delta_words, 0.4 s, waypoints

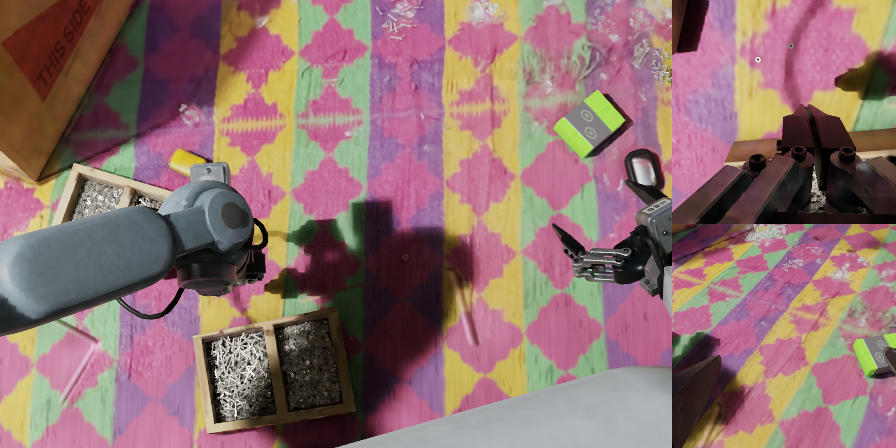R 294 952 284, -41 57 71, 86 -1 51, 101. L -132 1115 223, -1 100 1, 100 1 9, 3. Camera 1183, 0 96 26, 100 0 0

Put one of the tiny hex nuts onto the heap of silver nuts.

L right 59 down 1 near 74 tipnear 1 close 3
